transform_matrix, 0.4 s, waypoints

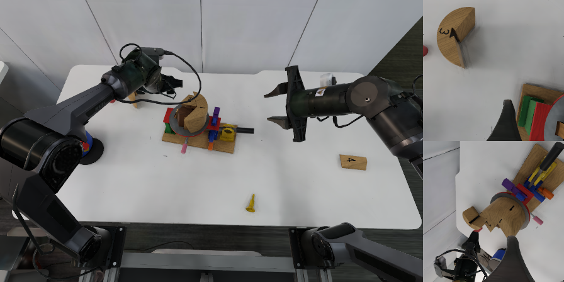R 300 -158 326, 45 48 -76, -79 -18 -58, 50. L 451 168 212, 48 9 -87, 7 -100 -6, 61. Camera -12 3 765, 44 -2 -90, 0 -100 2
right matrix: 0.416 -0.793 0.446 0.300 -0.860 -0.183 0.477 -0.158 -0.296 -0.581 -0.758 0.326; gripper: 0.050
left matrix: 0.874 0.069 0.480 0.451 0.029 -0.995 0.090 0.168 0.485 -0.065 -0.872 0.212; gripper: 0.061

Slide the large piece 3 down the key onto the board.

right matrix: 0.416 -0.793 0.445 0.300 -0.860 -0.183 0.477 -0.158 -0.296 -0.581 -0.758 0.326; gripper: 0.051
left matrix: 0.840 0.287 0.461 0.510 0.218 -0.956 0.198 0.305 0.498 -0.066 -0.865 0.140; gripper: 0.060
